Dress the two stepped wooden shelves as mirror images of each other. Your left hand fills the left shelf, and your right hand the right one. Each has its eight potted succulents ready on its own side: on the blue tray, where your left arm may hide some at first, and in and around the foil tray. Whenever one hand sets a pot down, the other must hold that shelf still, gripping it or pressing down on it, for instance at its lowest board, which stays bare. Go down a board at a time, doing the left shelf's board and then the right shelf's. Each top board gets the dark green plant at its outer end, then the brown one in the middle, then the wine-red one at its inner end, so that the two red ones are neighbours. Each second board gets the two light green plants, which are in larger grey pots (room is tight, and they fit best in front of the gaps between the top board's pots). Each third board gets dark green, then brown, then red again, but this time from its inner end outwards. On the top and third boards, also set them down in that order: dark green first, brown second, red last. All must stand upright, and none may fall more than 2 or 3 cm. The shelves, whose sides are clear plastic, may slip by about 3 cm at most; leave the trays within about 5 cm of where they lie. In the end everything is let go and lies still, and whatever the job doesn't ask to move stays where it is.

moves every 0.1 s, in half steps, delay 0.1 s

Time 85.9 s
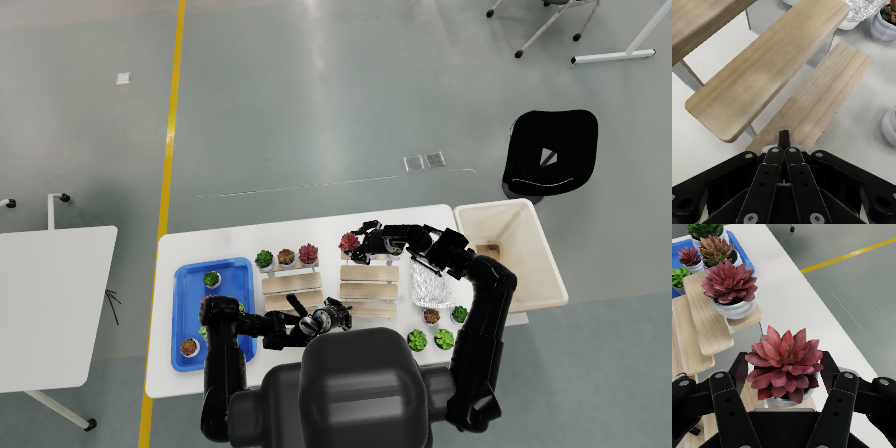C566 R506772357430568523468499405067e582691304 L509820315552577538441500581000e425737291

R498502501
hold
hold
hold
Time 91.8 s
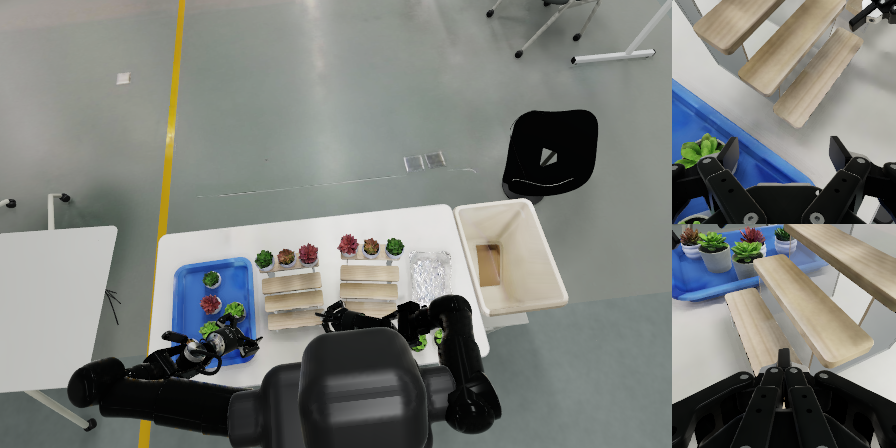C566 R479814309418550528468502405000e570734294 L429806297541582541431498573088e380701249

R496532498 L395504482496490501500
R497524500 L416504485497492500500
R497520500 L410506485497490500500
R497516500e507524478 L406508486496490501500
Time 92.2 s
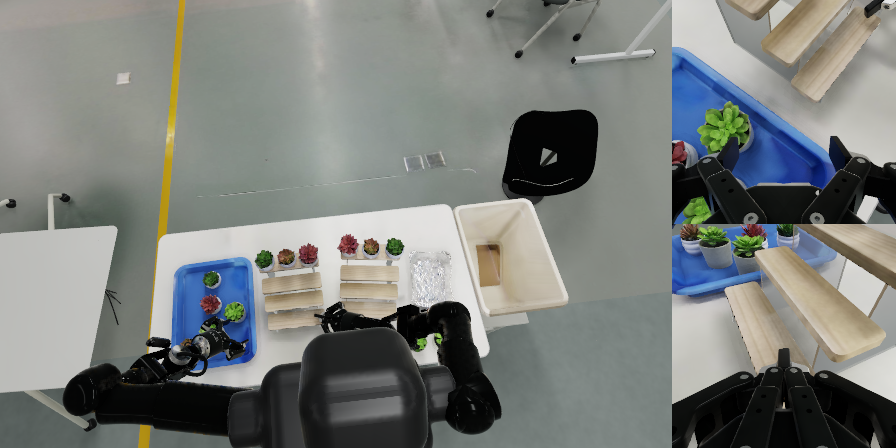C566 R479817308418550528469502405000e570737291 L417807295538583540429498570088e380699246

R498514501e509522477 L396510484496490501500
R498510501 L416508488497492500500
R501512502 L411512489497490500500
R501510502 L409516489497490500500
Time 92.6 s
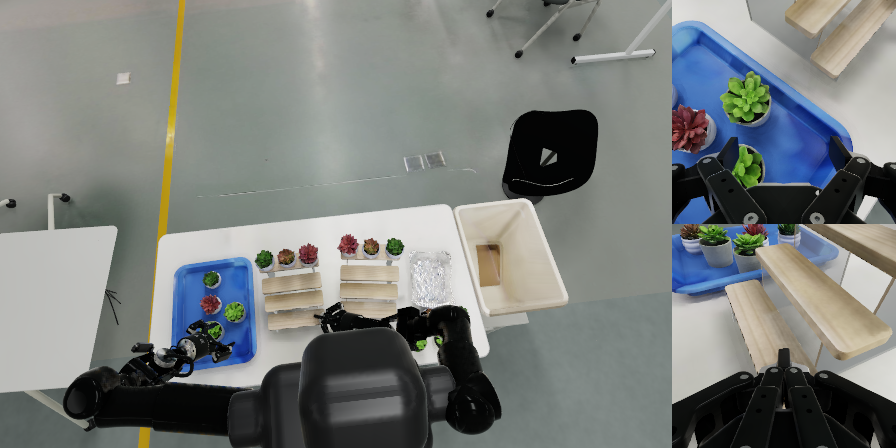C566 R478819308417549527469501405000e571739289 L406808293535585540427499568088e380698245

R503510503 L404520490496490501500
R501508502 L420518492497492500500
R500506500e508514485 L431522496497494500500
R500506500e510512484 L443522498
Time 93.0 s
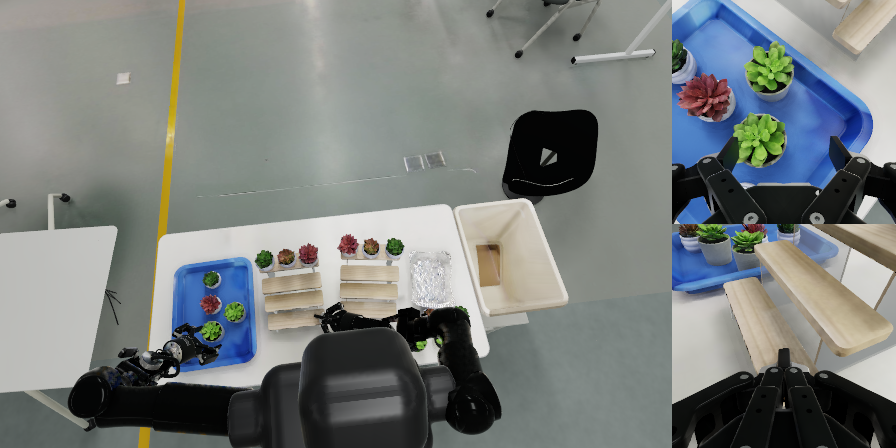C566 R478820309417549528469502405000e571741288 L393811291532587539424499565088e380700245

R503506500 L450524500500496500500e499530508
R504504502 L460522503502496499500e501530507
R504504502 L468518506
R504504502 L482518510503496497500
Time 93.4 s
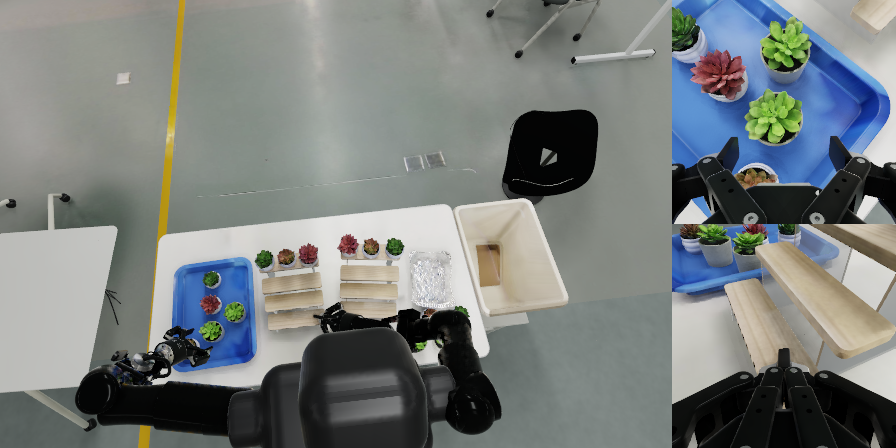C566 R478820308417549527469501405000e572742286 L387813289530587538423499563088e380702246

R504504502 L493518514
R504504502 L502518514
R504504502 L507518518
R504504502e506506492 L510518518
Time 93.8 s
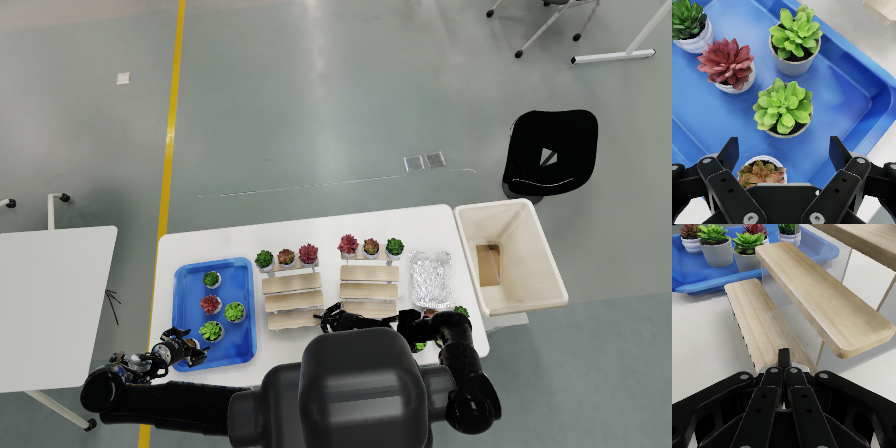C566 R478820308417549527469501405000e572742286 L384815289529588538422499562088e380704246

R504504502e506506492 L513516518
R504504502 L514514517
R504504502 L514508517
R504504502 L515506514
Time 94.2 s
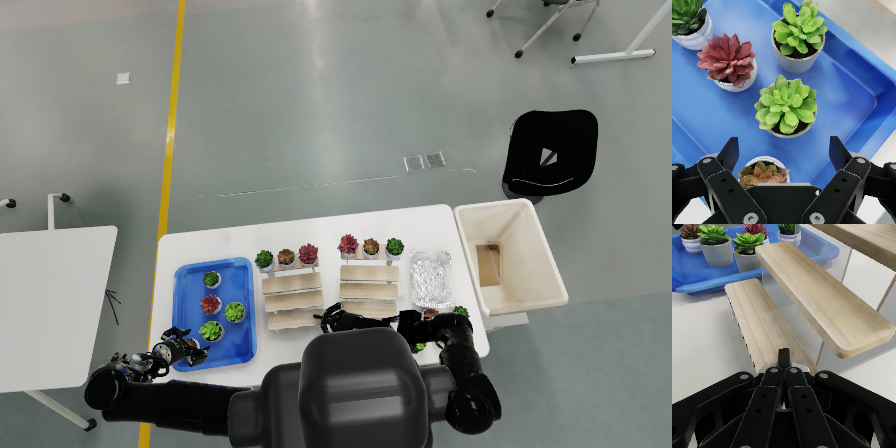C566 R478820308417549527469501405000e573743285 L383818290529588538421499562088e380706247

R504504502 L515502514
R504504502 L516500513
R504504502 L516500513
R504504502 L515500511
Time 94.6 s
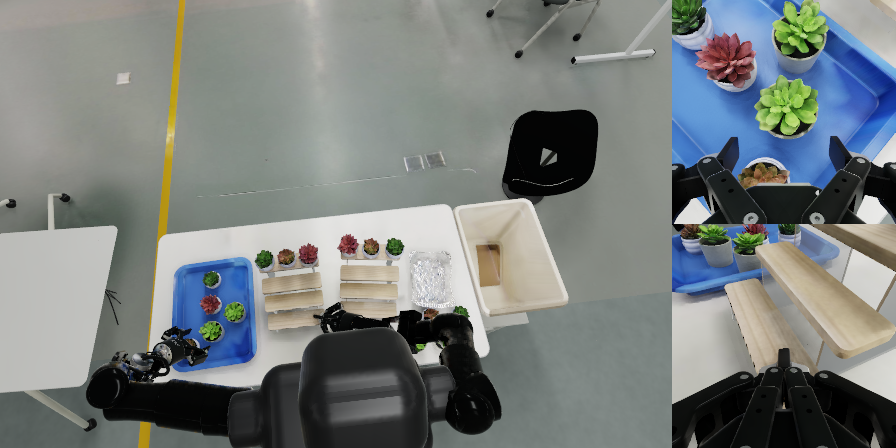C566 R478820308417549527469501405000e573743285 L384818291529587539421499562088e380707248

R504504502 L511500509
R504504502 L508498506
R504504502 L504498505
R504504502
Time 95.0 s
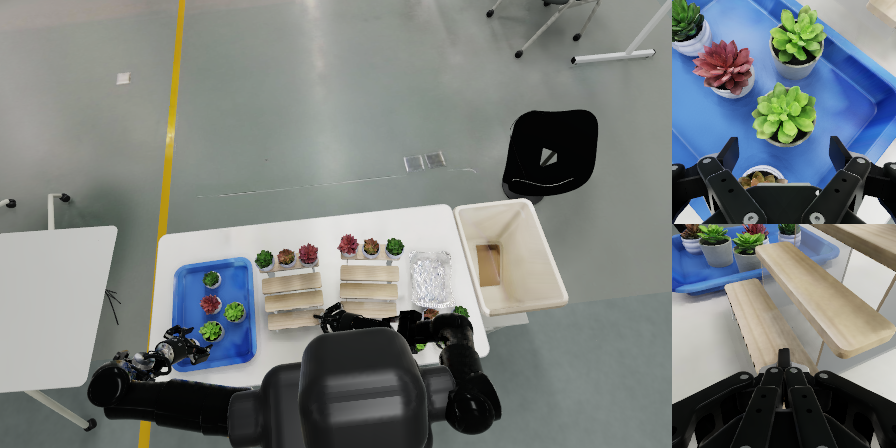C566 R478820308417549527469501405000e573743285 L385818292531586540422499562088e380708248

R504504502
R504504502
R504504502
R504504502 L497500497
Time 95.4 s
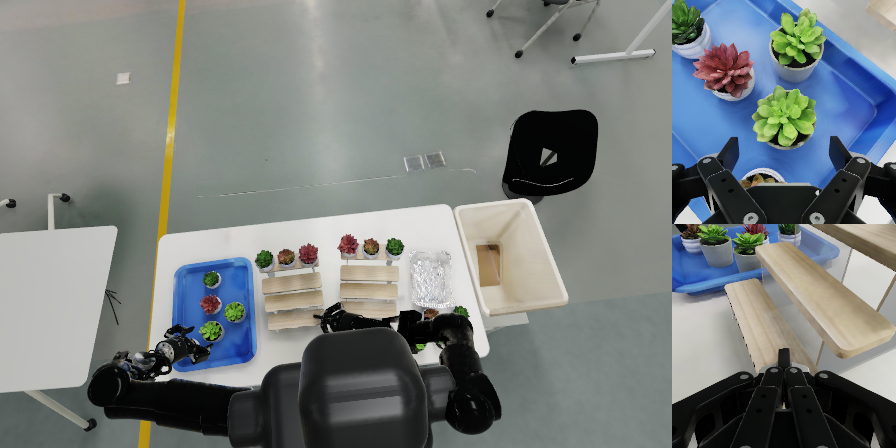C566 R478820308417549527469501405000e573743285 L386818292531586540422499562088e380708248

R504504502 L497500497
R504504502 L495500497
R504504502 L496500498
R504504502 L496500498
R504504502 L496500498
R504504502
R504504502
R504504502
R504504502
R504504502
R504504502
R504504502
R504504502
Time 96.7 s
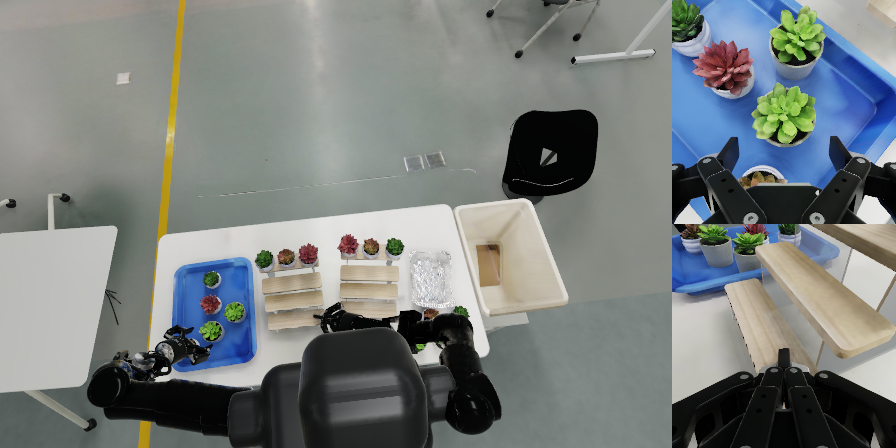C566 R478820308417549527469501405000e573743285 L385818292530587540422499562088e380708248

R504504502 L507514508
R504504502 L512530514497500500500
R504504502 L518546521
R504504502 L525556526
R504504502 L522556526
R504504502 L522552523
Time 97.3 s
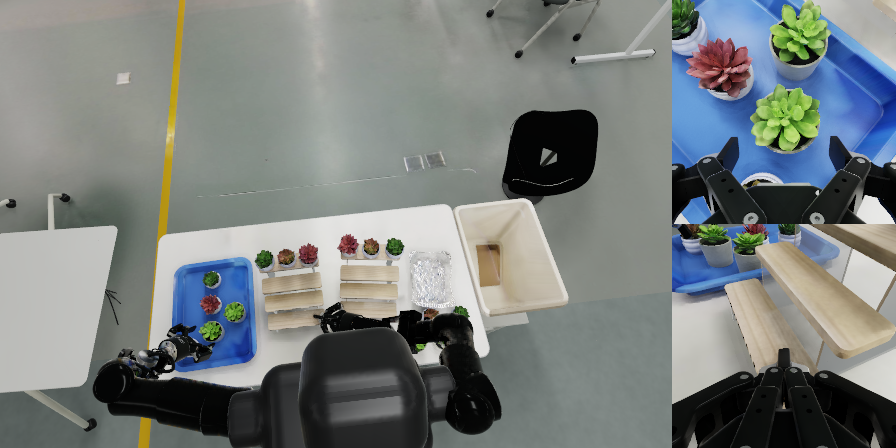C566 R478820308417549527469501405000e573743285 L386822293530587539422499562088e381711250

R504504502 L520544520
R504504502 L517536517
R504504502 L515530514
R504504502 L512524511
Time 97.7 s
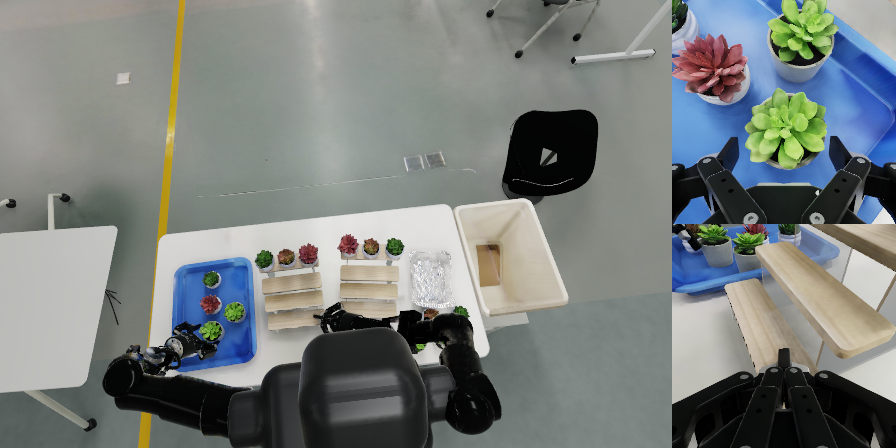C566 R478820308417549527469501405000e573743285 L388827296530587539422499562088e382716253

R504504502 L509518508
R504504502 L508512506
R504504502 L505508503500500500477
R504504502 L507506502500500500477
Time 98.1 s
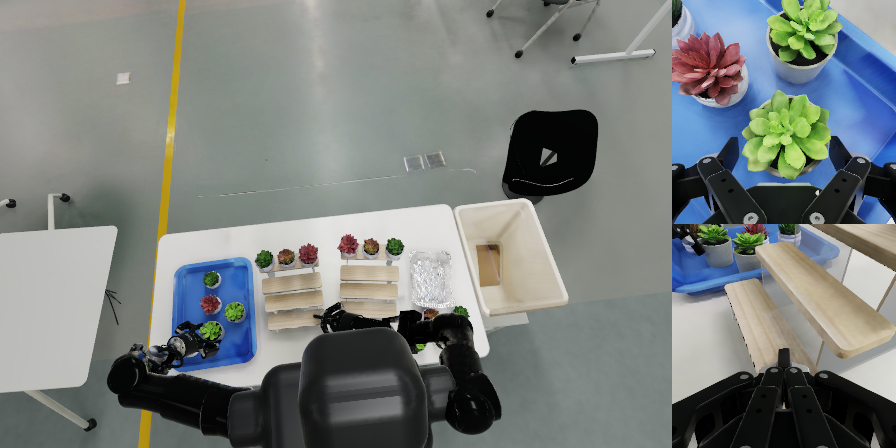C566 R478820308417549527469501405000e573743285 L389829297530587539422499562081e383718254

R504504502 L506504500500500500485
R504504502 L506504500
R504504502 L504504499
R504504502 L504502499
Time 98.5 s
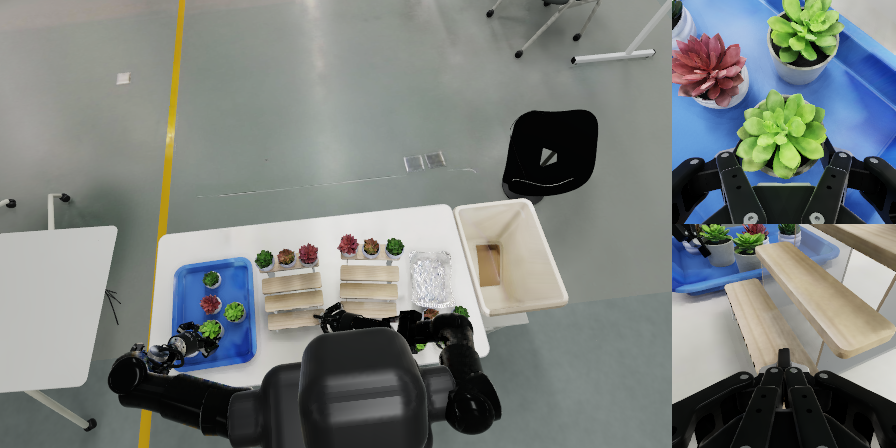C566 R478820308417549527469501405000e573743285 L389829297530587539422499562069e383718254

R504504502 L505486496499500498489
R504504502 L505468496
R504504502 L512440492
R504504502 L515414493500504500490
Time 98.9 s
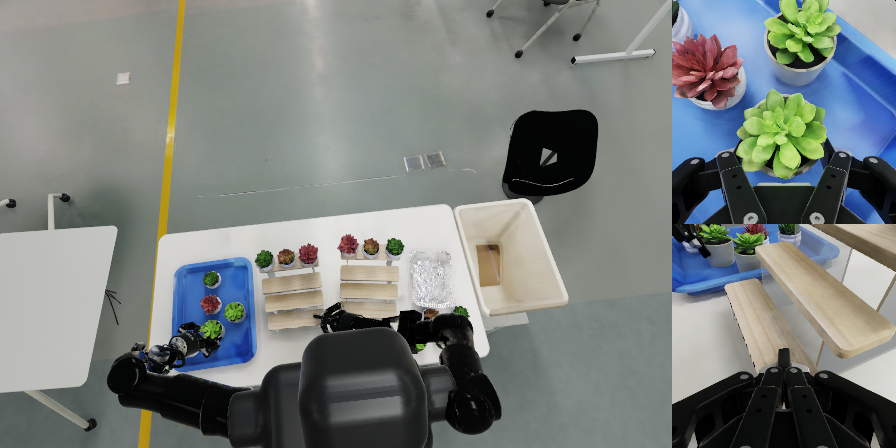C566 R478820308417549527469501405000e573743285 L390828297531587539421500562068e382715253

R504504502 L532386491
R504504502 L551366488500506500490
R504504502 L578354499500508500490
R504504502 L601350511503508500490
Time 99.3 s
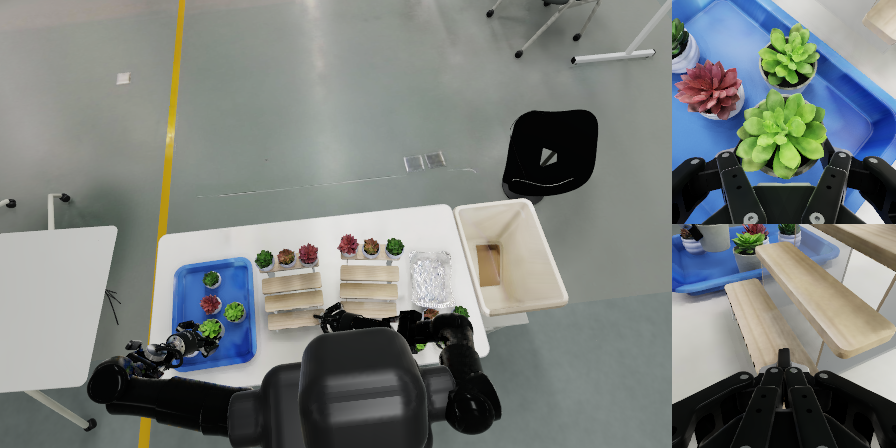C566 R478820308417549527469501405000e573743285 L394816296531587538422500563068e380705249

R504504502 L587382512503506500490
R504504502 L589396524503506500490
R504504502 L589412530
R504504502 L595418537
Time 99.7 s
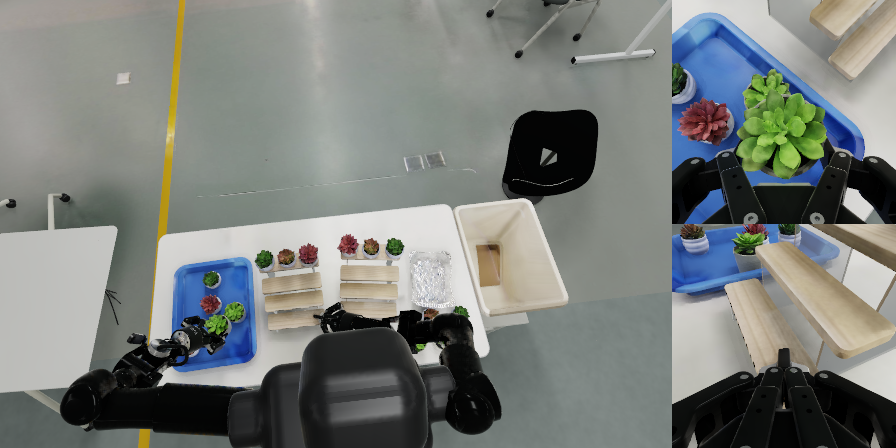C566 R478820308417549527469501405000e573743285 L403804297532587537423501564068e380696243

R504504502 L578434533
R504504502 L582442538
R504504502 L586446542
R504504502 L596446547
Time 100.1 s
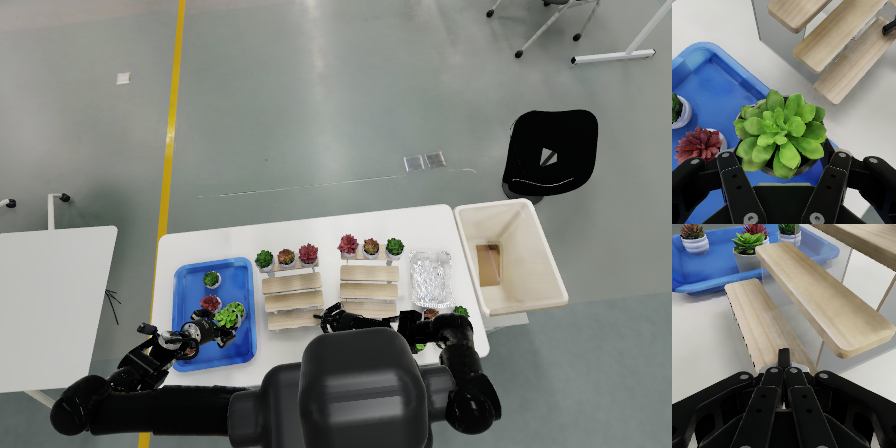C566 R478820308417549527469501405000e573743285 L412797301532587537424500565068e380693242

R504504502 L582456540
R504504502 L589460542
R504504502 L594462546
R504504502 L602462552500498500490
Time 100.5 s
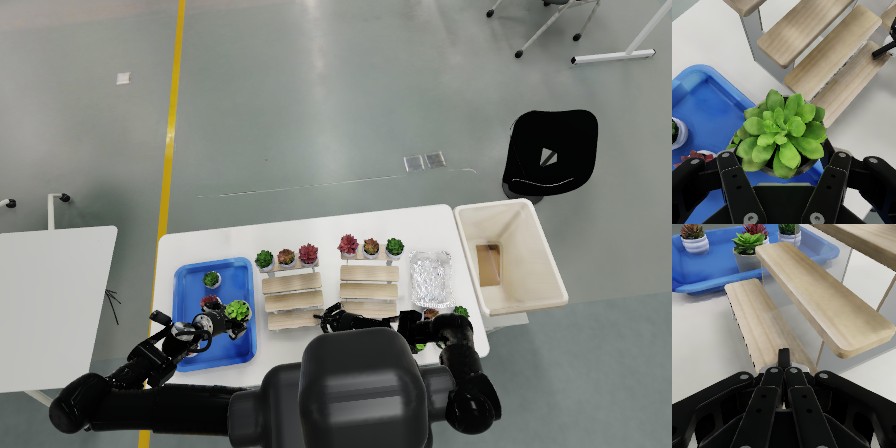C566 R478820308417549527469501405000e573743285 L422793306532587537424500565068e380693244

R504504502 L586468542
R504504502 L590472544500496500490
R504504502 L596474544
R504504502 L604476551503494500490
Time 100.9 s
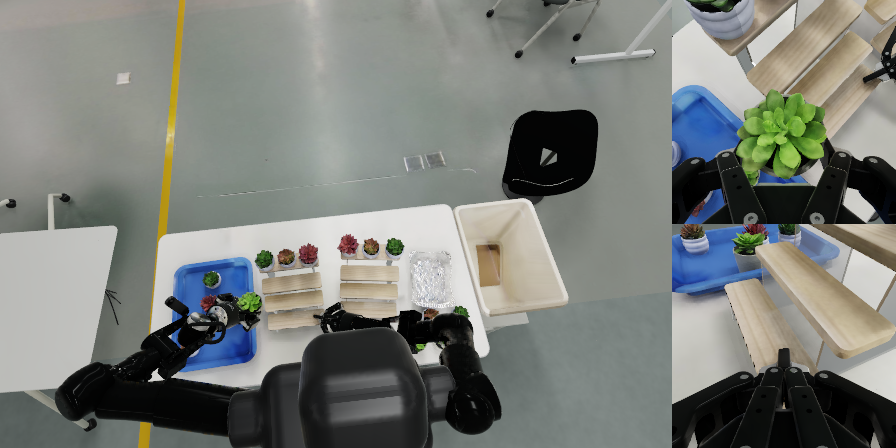C566 R478820308417549527469501405000e573743285 L433789312531587538423500564068e381696251

R504504502 L589480542
R504504502 L593482541503492500490
R504504502 L599484542500490500490
R504504502 L607484545500488500490
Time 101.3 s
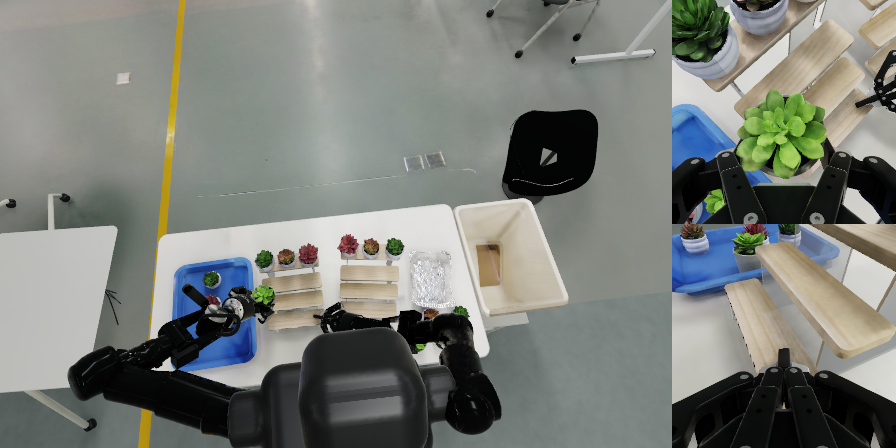C566 R478820308417549527469501405000e573743285 L442788317530587539421500562068e382700258

R504504502 L591486538500490500490
R504504502 L597488536500488500490
R504504502 L595490534500486500490
R504504502 L595492534500484500490e578492615
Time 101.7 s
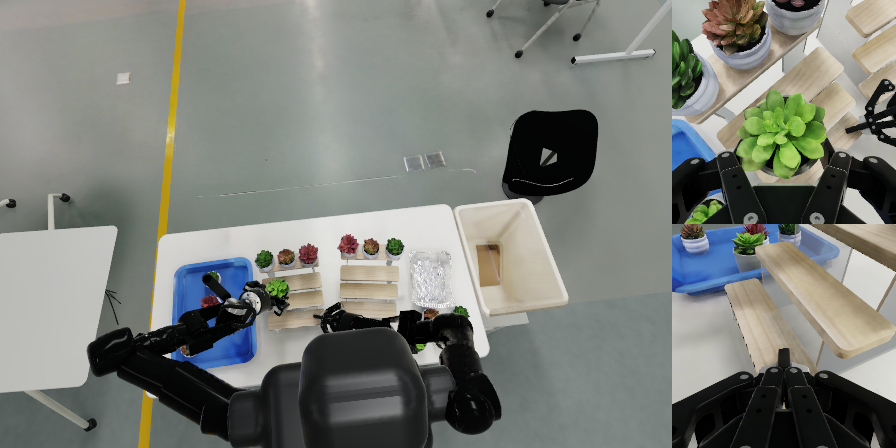C566 R478820308417549527469501405000e573743285 L454787322528587540418500557068e388704270

R504504502 L585492532500484500490e585466614
R504504502 L572500528501484502490
R504504502 L556506526500486503490
R504504502 L545508525503486503490
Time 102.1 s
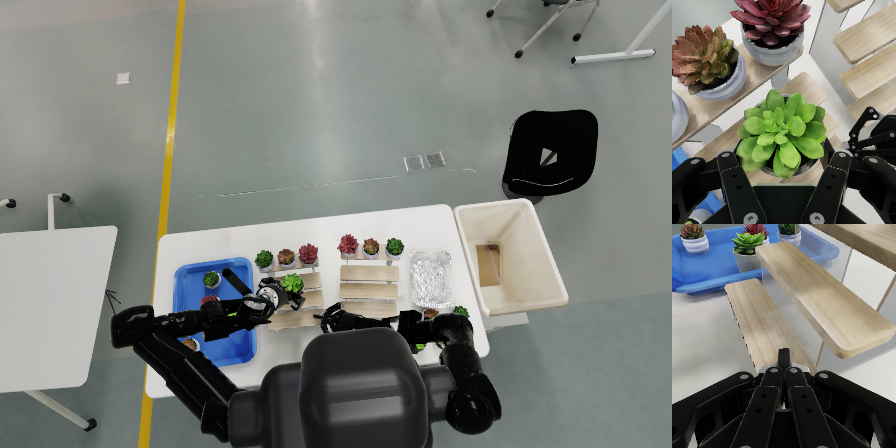C566 R478820308417549527469501405000e573743285 L464787325527587541415501553068e395703281

R504504502 L535508523503488503490e577456566
R504504502 L527506519503490503490
R504504502 L517508520503492503490
R504504502 L510508518501494502490
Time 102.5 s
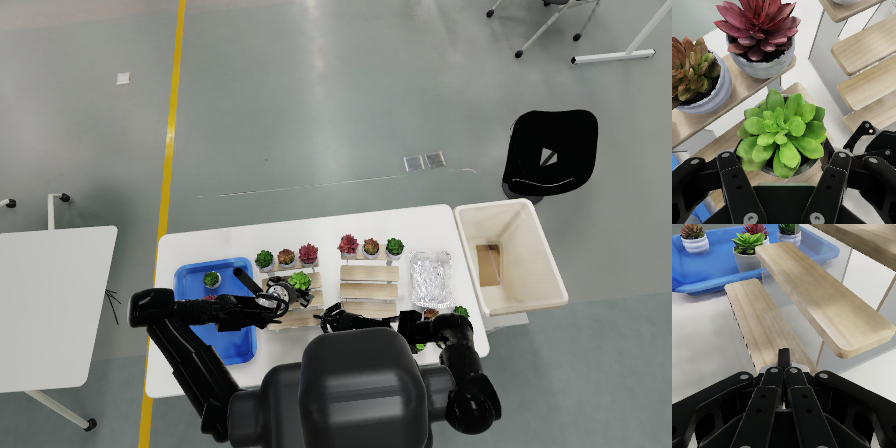C566 R478820308417549527469501405000e573743285 L469788327525587542413501549068e403699289

R504504502 L504510517e545466528
R504504502 L503510516e545464525
R504504502 L503510516
R504504502 L502508514
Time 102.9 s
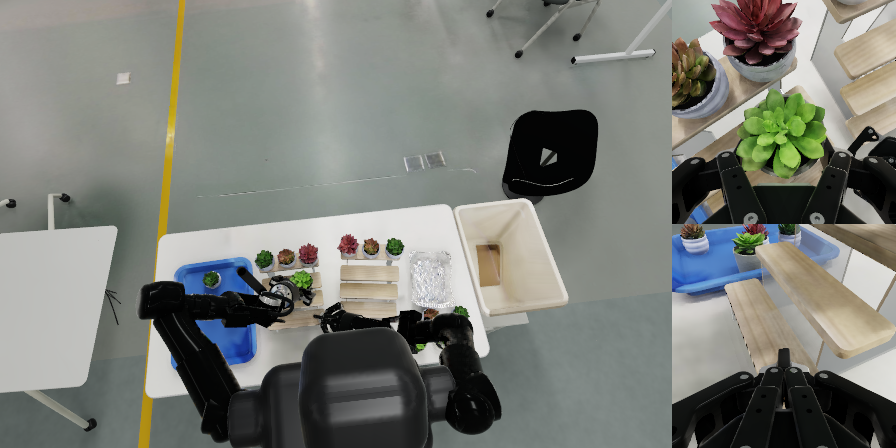C566 R478820308417549527469501405000e573743285 L470790328523588542412500548068e407697292

R504504502 L500504513
R504504502 L501502510e522480510
R504504502 L499498508e516482507
R504504502 L501496507
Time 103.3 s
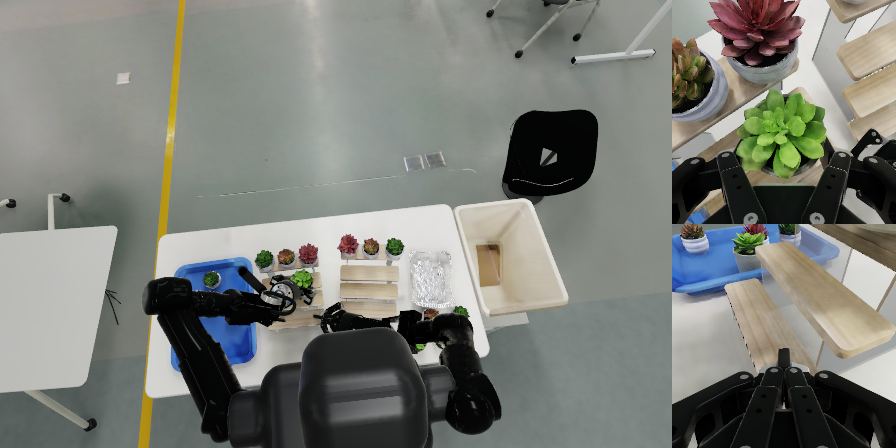C566 R478820308417549527469501405000e573743285 L470791329523588542412500548068e410695294

R504504502 L500496506
R504504502 L500496506
R504504502 L500496503
R504504502
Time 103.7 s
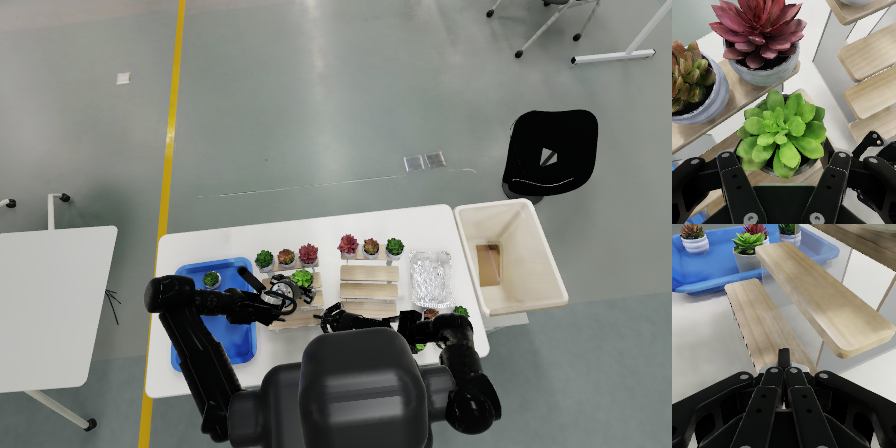C566 R478820308417549527469501405000e573743285 L470791330523587543412500548068e412693294

R504504502
R504504502
R504504502
R504504502
R504504502 L500506503
R504504502 L498512510
R504504502 L496516511503500500490
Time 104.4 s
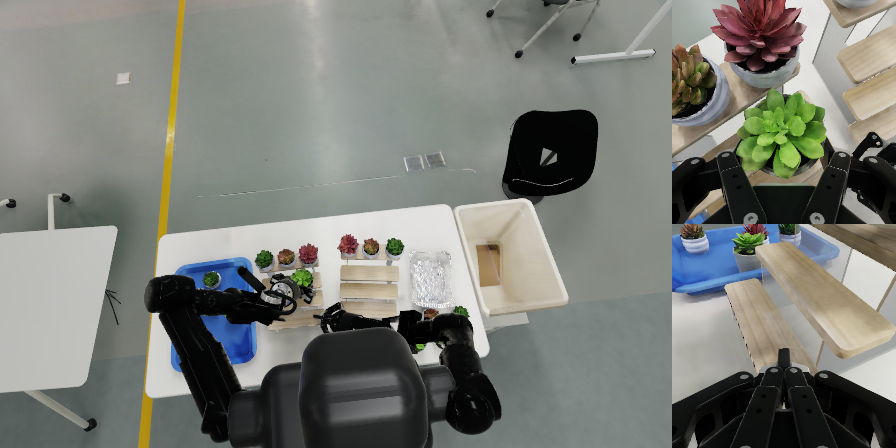C566 R478820308417549527469501405000e573743285 L470791330523587543412500548068e412693294

R504504502 L498518513e520500511
R504504502 L499518508e525494513
R504504502 L500518506
R504504502 L500510506
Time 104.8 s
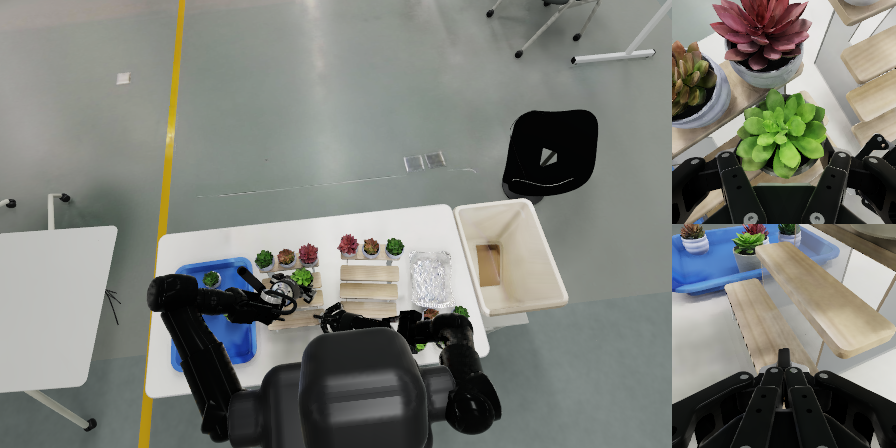C566 R478820308417549527469501405000e573743285 L470792331523587544412500548068e413693295

R504504502 L498506504
R504504502 L498504504500500500514
R504504502 L498504504500500500509
R504504502 L500502503500500500506
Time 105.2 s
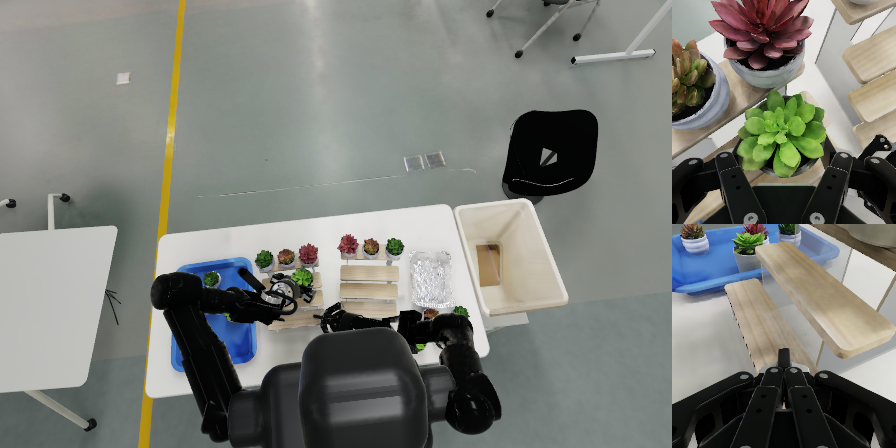C566 R478820308417549527469501405000e573743285 L470793331523587544412499548077e415693296

R504504502
R504504502
R504504502
R504504502 L491496487
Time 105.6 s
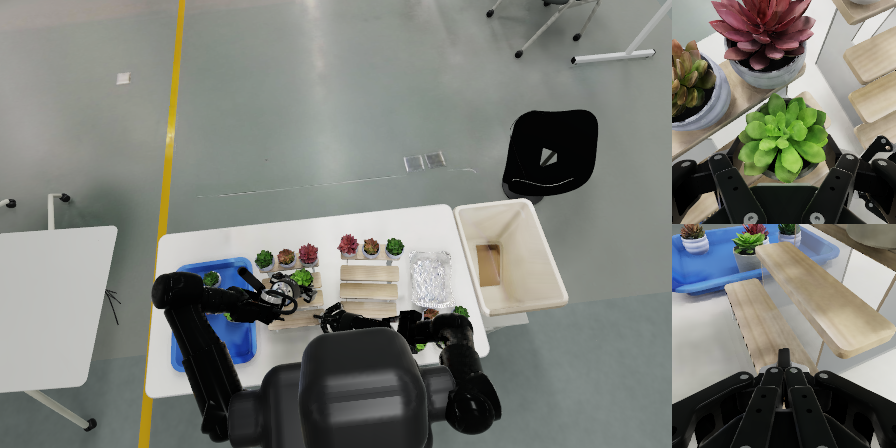C566 R478820308417549527469501405000e573743285 L470793332523587544412499548077e415693296

R504504502 L482492470
R504504502 L464488455
R504504502 L446484443e468466475
R504504502 L423488447506500498500e454468465
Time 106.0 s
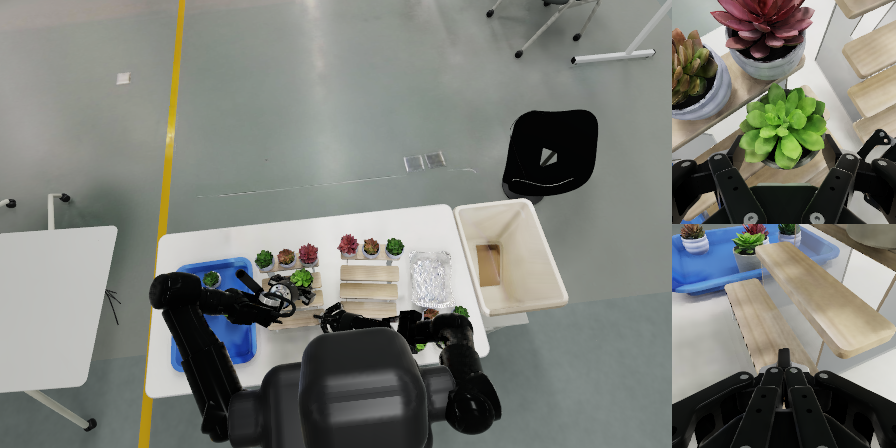C566 R478820308417549527469501405000e573743285 L468793329523587544412500548077e414692295

R504504502 L404494453507500496500
R504504502 L400498460510500494500
R504504502 L391506462512498492506
R504504502 L387510463515494490506
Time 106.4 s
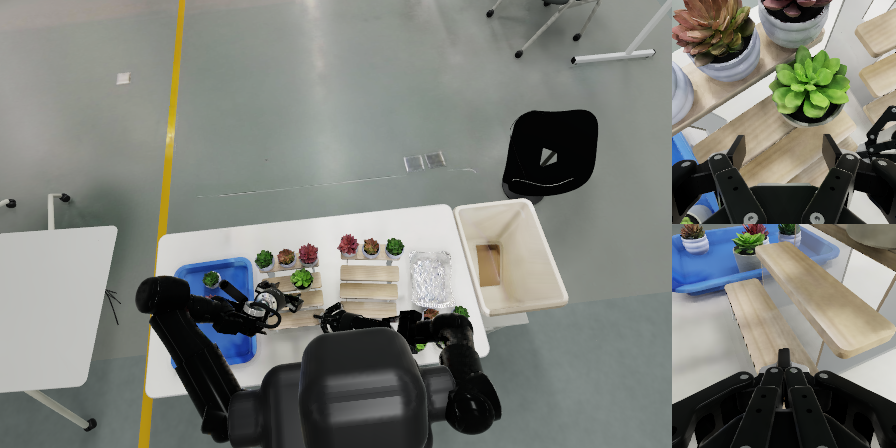C566 R478820308417549527469501405000e573743285 L458792324524585547412499548078e408689290

R504504502 L382516461516492489500
R504504502 L403516464513492491500
R504504502 L404522461516490489500
R504504502 L403528457519486489500
